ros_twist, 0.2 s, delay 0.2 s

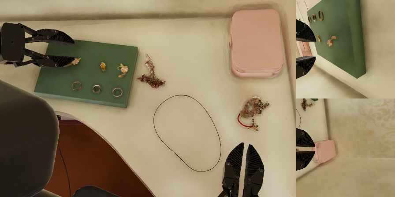R 257 -220 200, 95 16 -28, 16 -99 -2, 8. L 378 220 81, 45 -66 -60, 89 35 29, 29. Camera 68 -185 870, 31 22 -93, 38 -92 -9

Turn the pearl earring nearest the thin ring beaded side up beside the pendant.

right_twist: {linear: {x: 0.000, y: 0.000, z: 0.000}, angular: {x: 0.00, y: 0.00, z: 0.00}}
right_gripper: {position: 0.007}
left_twist: {linear: {x: 0.000, y: -0.002, z: 0.019}, angular: {x: 0.71, y: -0.66, z: -0.87}}
left_gripper: {position: 0.029}
